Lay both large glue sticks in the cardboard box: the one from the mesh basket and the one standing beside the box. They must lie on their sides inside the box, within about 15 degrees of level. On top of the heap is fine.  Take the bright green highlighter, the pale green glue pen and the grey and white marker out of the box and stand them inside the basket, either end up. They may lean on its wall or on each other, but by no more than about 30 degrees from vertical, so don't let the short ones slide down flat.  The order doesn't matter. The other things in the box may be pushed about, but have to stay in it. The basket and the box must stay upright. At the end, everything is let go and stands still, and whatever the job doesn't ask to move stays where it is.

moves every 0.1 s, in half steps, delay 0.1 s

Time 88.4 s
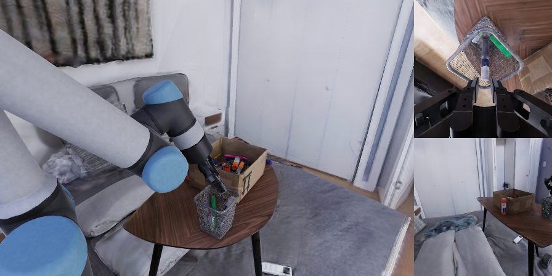C525 R507601389547588508483500599024

R500484500500500500517
R500492500
R500496500
hold
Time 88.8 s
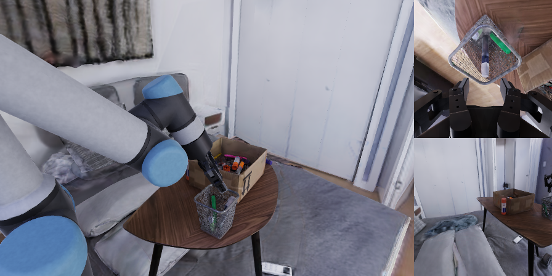C525 R507599389547588508483500599046

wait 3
R498500506499504502500
R500502514498508503500
R500504524497514505500
R499506536493520507500
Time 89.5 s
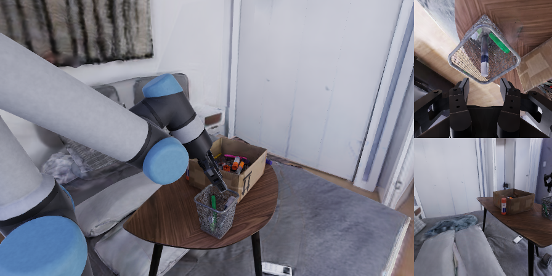C525 R507598389547588507484501599046

R496508546490526507500
R495510558487532505500
R492510570484536501500
R488510582482538497500
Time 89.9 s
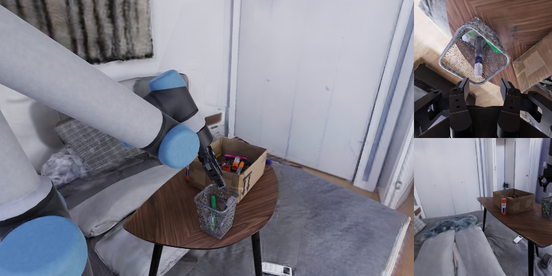C525 R507599394545589499494504600046

R481508595481540492500
R474508605480538486500
R466506616481538479500
R458504625481534472500
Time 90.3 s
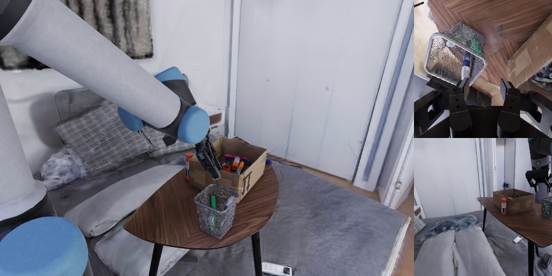C525 R505600405545588485511511599046

R449502633483532466500
R440502639486526458500
R432502643489522453500
R424502645493516451500
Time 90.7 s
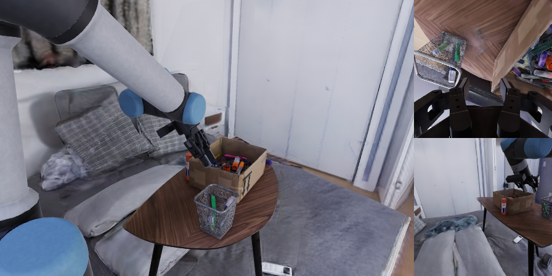C525 R500600420553580472526516595046

R416502642497512449500
R412502636501506451500
R411502628504502454500
R413504615506500457500
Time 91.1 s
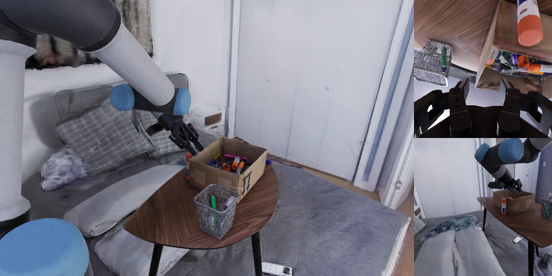C525 R490599437567567467535511593046

R422504599507498463500
R433506580507496470500
R449506557505496479500
R466506537502498487500
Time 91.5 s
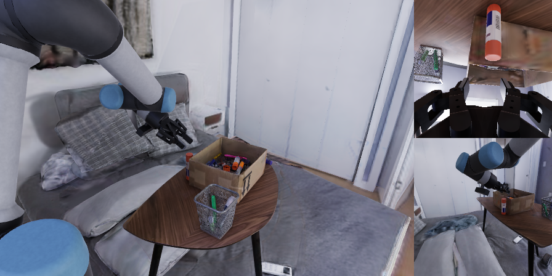C525 R481599450577556469536503593046

R480506520503498492500
R490506510
R497506505
R499506502
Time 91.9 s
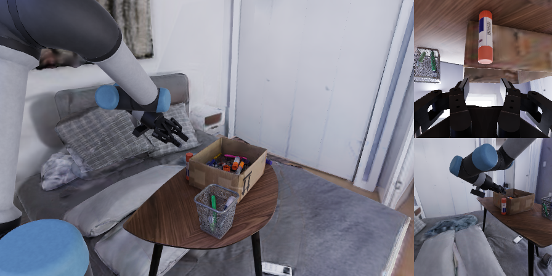C525 R478599453579553471535500594046

R499506502
R500506500
R500506500
hold
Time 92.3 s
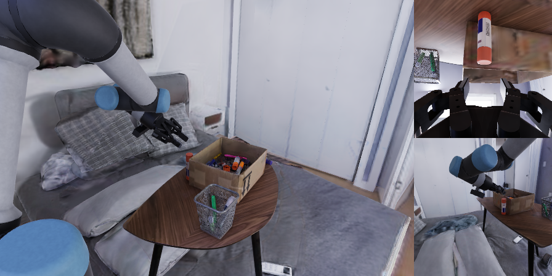C525 R478599453580553471535499594046

hold
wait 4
R504510498
R508522496
R511532495
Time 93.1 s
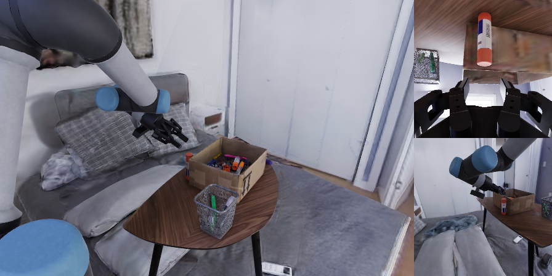C525 R478600453580553471534500594046

R513540495
R516544494
R517546493
R517542493
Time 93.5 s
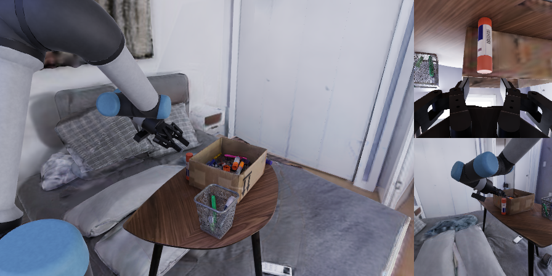C525 R479605453580553471534500594046

R517542493
R519542494
R518542496
R515534496
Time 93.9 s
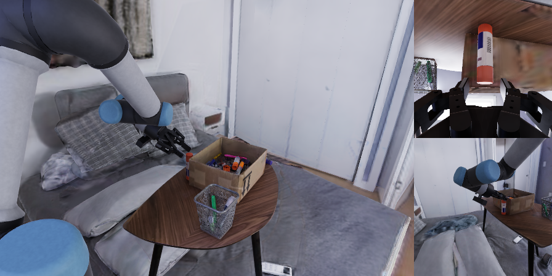C525 R480610452580553471534500594046

R512528497
R510518497
R507512497
R507506497
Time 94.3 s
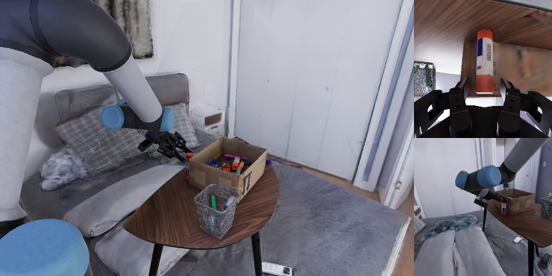C525 R481613452580553471534500594046

R506504499
R504502498498502499460
R503500500498502499460
R503498500500500500460
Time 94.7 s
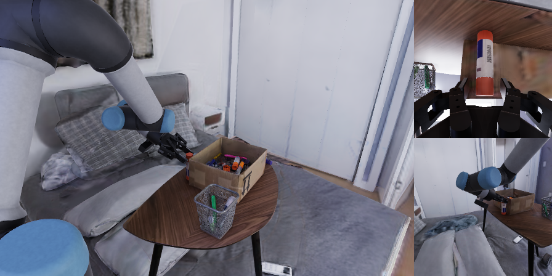C525 R482614451580553471535500594046

R502496501
R500496503500500500463
R499496502500500500475
R499498502500500500475
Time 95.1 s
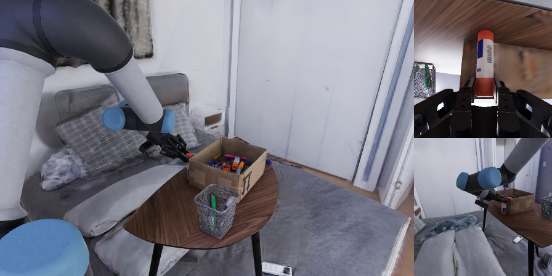C525 R482614451580553470535500594025

R499498502500500500475
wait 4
R498488503499496509490
R497478508497490518490
R497476508496490519490
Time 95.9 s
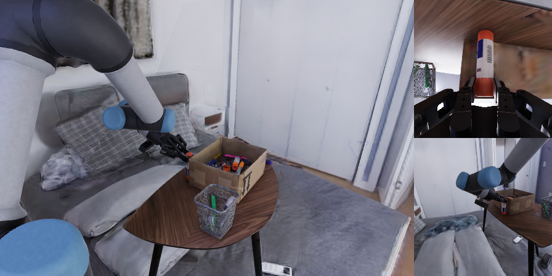C525 R482614452579553470534501594025

R500468510495486524490
R503466512495484528490
R505466511495486528490
R509464511493484530490
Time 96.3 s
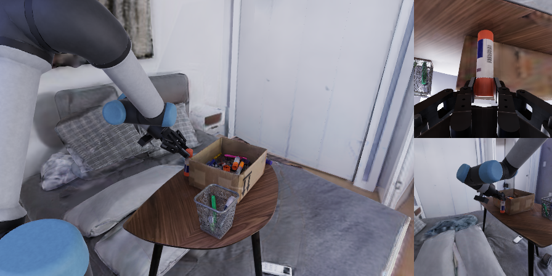C525 R482610453575560473529506596025

R512462514493482534490
R513464512494482533490
R517462514494480535490
R520462514493480537490
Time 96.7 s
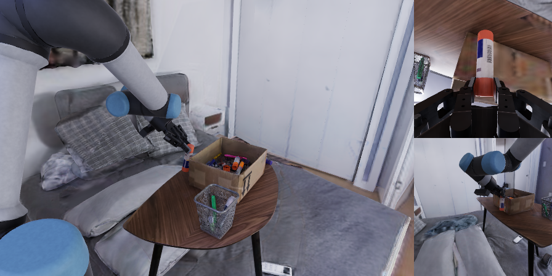C525 R483606454569569476521512597025

R521462515493480537490
R524462515492478539490
R527462514492478539490
R528462513492478539490
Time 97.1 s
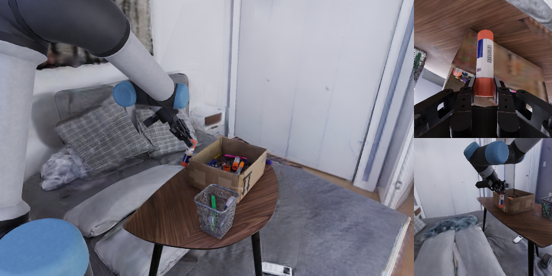C525 R485602456559578480510518598025

R531464512492478539490
R531464512493478541490
R532466513493478541490
R526474509495484531490
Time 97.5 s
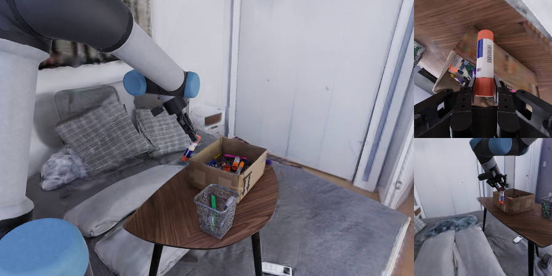C525 R488598458547586481498522598025

R518482506498490520490
R510488503497494510490
R507494500499498504490
R504496501
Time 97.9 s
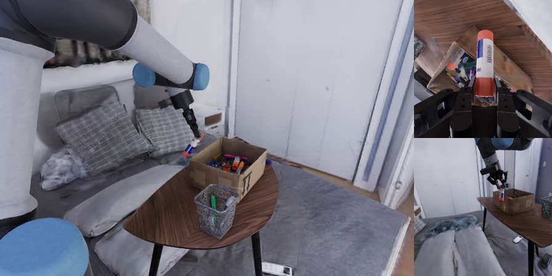C525 R491595459539590482490523597025

R503498500
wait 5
R509494501497494510490
R518488506495488521490
R520488507494488523490
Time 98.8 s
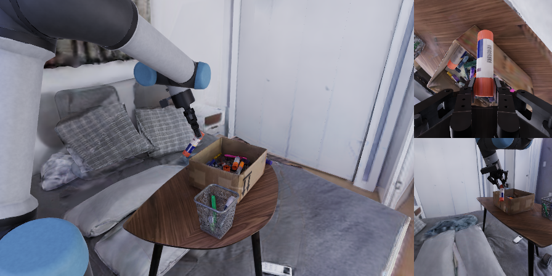C525 R491595459538591482489523597025

R526486509493484530490
R530486509493482534490
R529490508494482533490
R533492509492480536490
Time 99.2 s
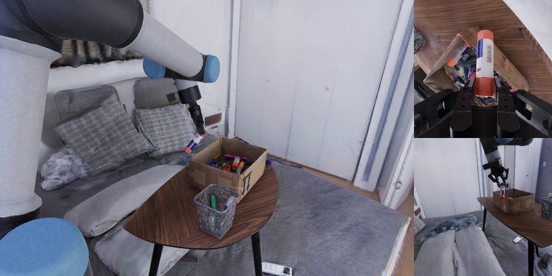C525 R494592460528594482481524595025

R536494508492478539490
R536496508490478537490
R540500509492478539490
R540506509491478540490
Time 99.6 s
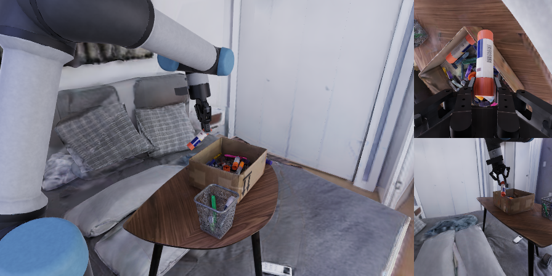C525 R498591461516597481469523592025

R542508510491478540490
R542514510489480539490
R542520510490480537490
R540524509490480537490
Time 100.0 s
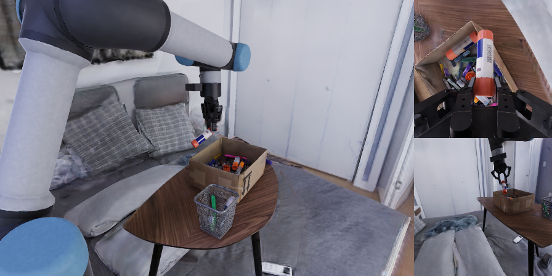C525 R503591462502598478457520588025

R534524507492484531490
R533528506493484530490
R531532508493484530490
R531536508493484530490
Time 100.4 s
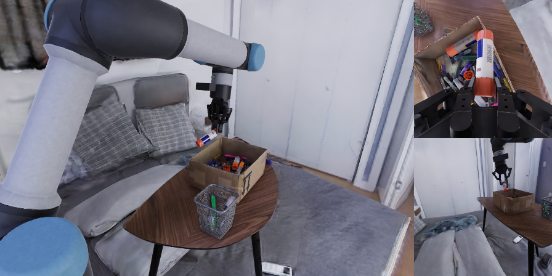C525 R508593463490596475448517584025

R531536508493484530490
R530540509492484529490
R529542508493484527490
R527544510493486527490
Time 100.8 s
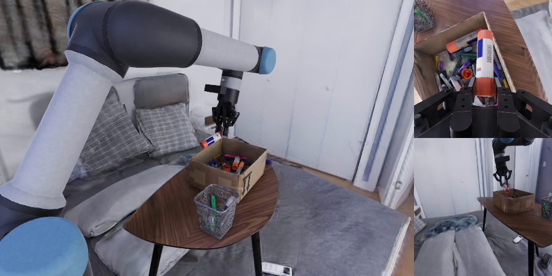C525 R511596464481594472441512580025

R526546509493486527490
R521542508495488524490
R521544508494488523490
R521544508494488523490
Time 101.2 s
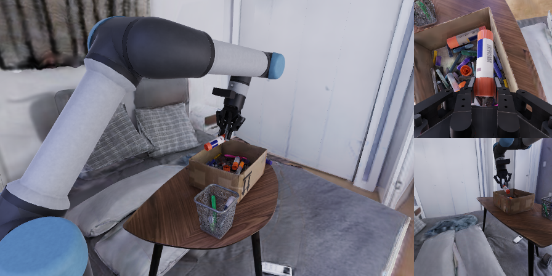C525 R515600465473591468436508576025

R521546508494488523490
R521548508494488523490
R519546508495488521490
R512550504496492517490
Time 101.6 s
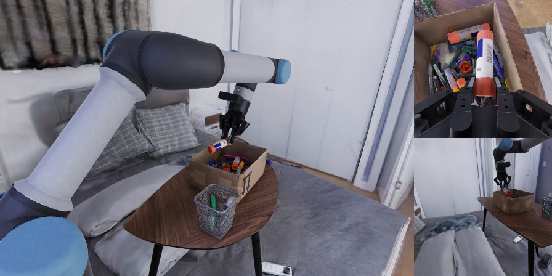C525 R517605466467587465431503573025

R506552502496494512490
R500554497497498508490
R496556495
R495554494
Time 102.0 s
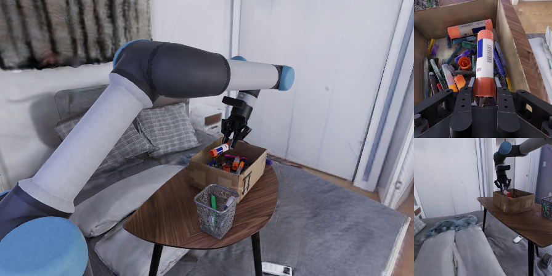C525 R518610466463585463429501571025

R493556493
R493558493
R491560491
R493550493
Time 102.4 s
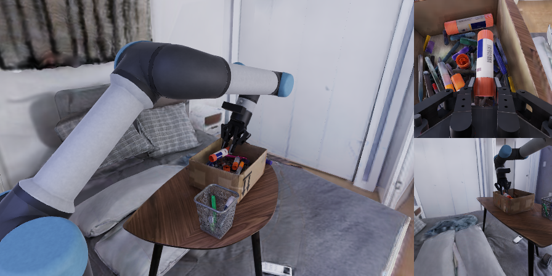C525 R518615466463585463429500571025

R493542495
R493534495
R495528497
R495522497
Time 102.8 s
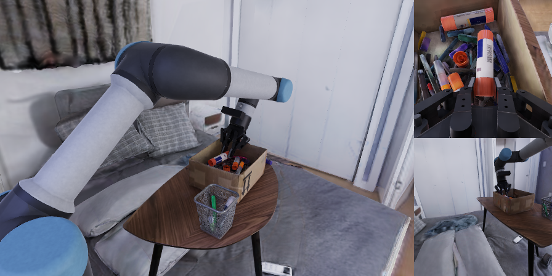C525 R518619465463585463429500571025

R495518497
R497516498
R497514498499500502514
R497512498499500502509
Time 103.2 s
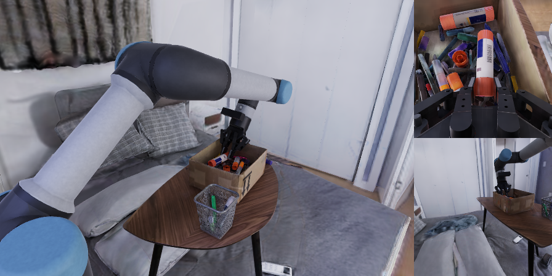C525 R517620465463585463429500571025

R497510498500500500509
R498506499500500500509
R500502500500498500509
hold
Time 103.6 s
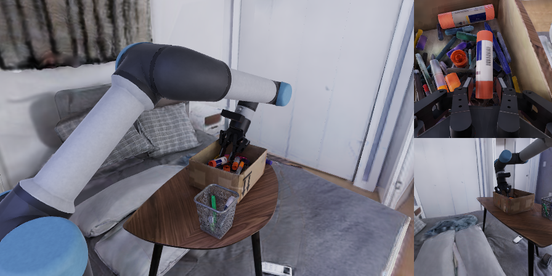C525 R517621465462585462430500571035

hold
R500496500
R502496501
R502496501
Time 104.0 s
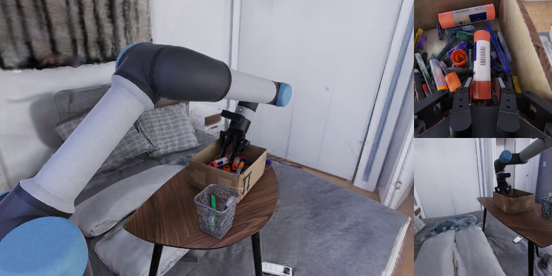C525 R517622465462585462429500571034

R500496503
hold
hold
R500488503
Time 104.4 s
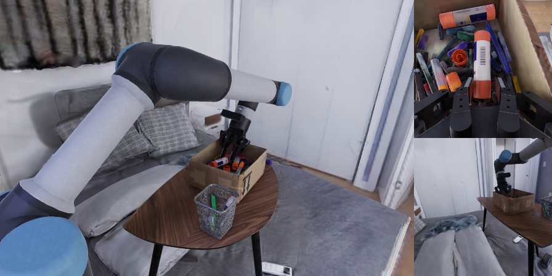C525 R517621465463585462429500570034

R502478504
R505466506
R507460507
R507454507
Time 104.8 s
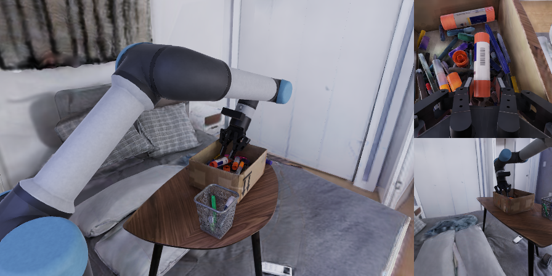C525 R518619465463585462429500570034

R507456507
R507454505
R503454502
R502454501
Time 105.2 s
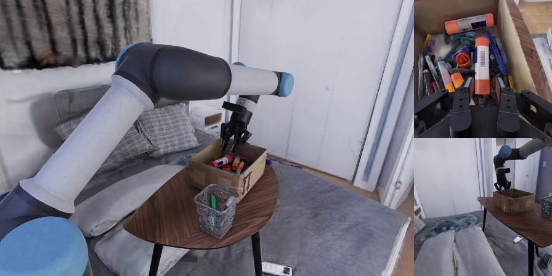C525 R518613466463585462429500570034

R502452501
R502448501
R502446501
R500446500
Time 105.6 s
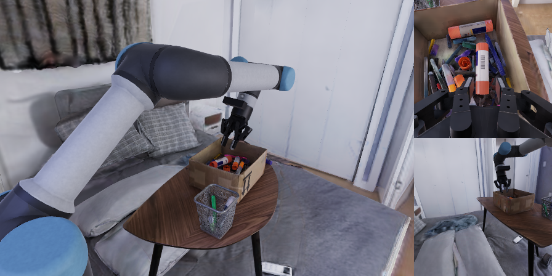C525 R519609467462584462429500570034

R500446500501502498540
R500446500501502498540
R500444500501502498540
R500442500503500500540
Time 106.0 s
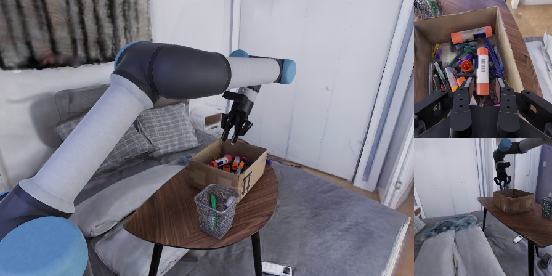C525 R519603467462584462429500570038

R500442500503500500540
R500454500503500500527
R500466500500500500512
R501476498500500500511
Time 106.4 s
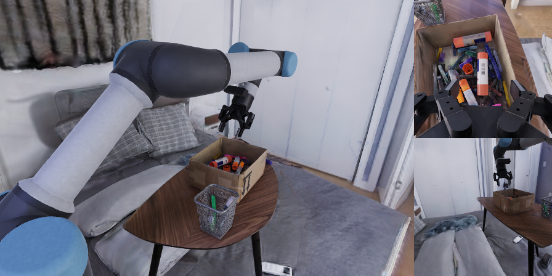C525 R518598467462584462429500570076

R501484498500502500506
R501490498
R500494500
R500496500
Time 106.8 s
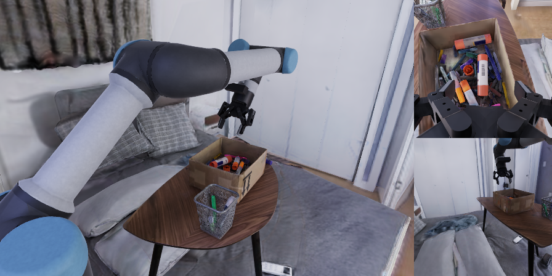C525 R518596466462584462429500570085

hold
hold
hold
hold
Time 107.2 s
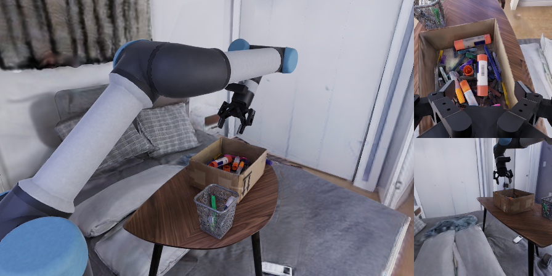C525 R518596467462584462429500571085

hold
hold
hold
hold
